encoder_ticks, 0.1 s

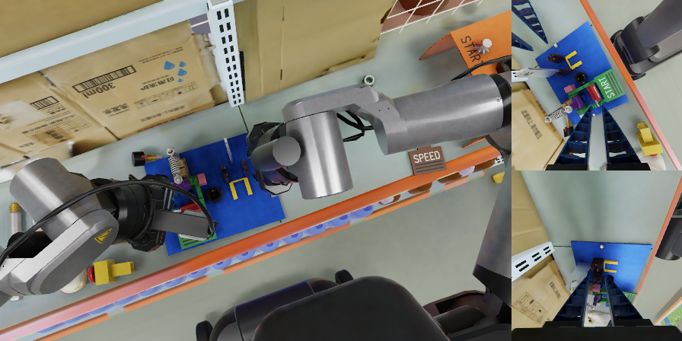R joints -102 -61 81 -120 -89 67 87, 352 -33 93, 20 23 -95, -98 4 -20, 28. L joints -101 80 -83 -120 -65 -65 -30, 312 132 106, -2 -29 -96, -87 47 -12, 16. Camera 205 11 846, 18 -6 -98, -33 -94 0
886,1352,2968,687,1030,2805,3034,28,895,2953,1102,683,1304,1304,1707,16

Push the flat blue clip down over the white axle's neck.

886,1352,2968,687,1030,2805,3034,28,926,2980,1135,687,1316,1290,1856,16
